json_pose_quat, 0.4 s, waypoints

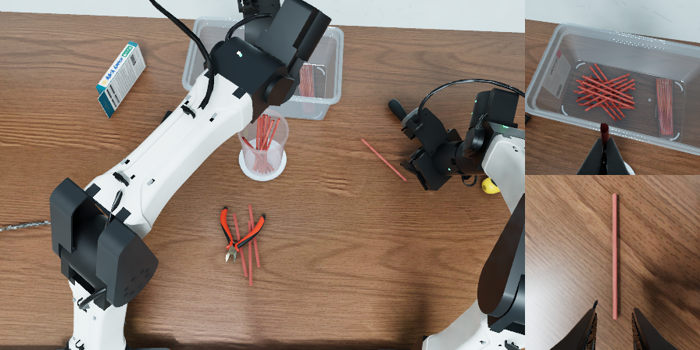R 387 -274 72, 35 35 -87, 69 -73 -2, 23. L 471 22 261, 73 14 -67, 18 -98 -2, 2. Camera 1 -2 858, 40 1 -91, 4 -100 0
{"right": {"position": [0.387, -0.274, 0.072], "rotation": [0.103, -0.899, -0.355, -0.233], "gripper": 0.023}, "left": {"position": [0.471, 0.022, 0.261], "rotation": [0.043, -0.911, -0.079, -0.403], "gripper": 0.002}}

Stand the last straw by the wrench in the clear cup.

{"right": {"position": [0.391, -0.275, 0.045], "rotation": [0.101, -0.900, -0.353, -0.234], "gripper": 0.024}, "left": {"position": [0.455, 0.021, 0.237], "rotation": [0.039, -0.912, -0.079, -0.401], "gripper": 0.000}}
